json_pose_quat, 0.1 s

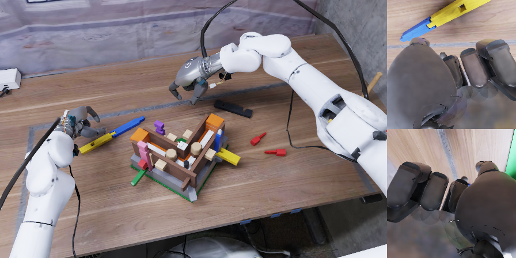R 673 -24 117, 0 7 -100, -76 -65 -5, 25, tips -31 -140 247, -30 -176 249, -8 -135 151, 11 -139 143, 32 -146 135. L 659 256 85, 22 -45 -87, 90 44 0, 30, tips -22 147 240, -21 184 240, 0 141 147, 18 144 139, 35 150 128. Camera 48 86 883, 55 -12 -83, -21 -98 0
{"right": {"position": [0.673, -0.024, 0.117], "rotation": [0.032, -0.908, 0.417, 0.014], "gripper": 0.025, "thumb": [-0.031, -0.140, 0.247], "index": [-0.030, -0.176, 0.249], "middle": [-0.008, -0.135, 0.151], "ring": [0.011, -0.139, 0.143], "little": [0.032, -0.146, 0.135]}, "left": {"position": [0.659, 0.256, 0.085], "rotation": [0.218, 0.513, 0.819, -0.136], "gripper": 0.030, "thumb": [-0.022, 0.147, 0.240], "index": [-0.021, 0.184, 0.240], "middle": [0.000, 0.141, 0.147], "ring": [0.018, 0.144, 0.139], "little": [0.035, 0.150, 0.128]}}

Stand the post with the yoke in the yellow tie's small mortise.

{"right": {"position": [0.674, -0.024, 0.116], "rotation": [0.031, -0.908, 0.417, 0.014]}, "left": {"position": [0.661, 0.253, 0.075], "rotation": [0.219, 0.513, 0.819, -0.135], "gripper": 0.033, "thumb": [-0.022, 0.148, 0.240], "ring": [0.018, 0.145, 0.138]}}
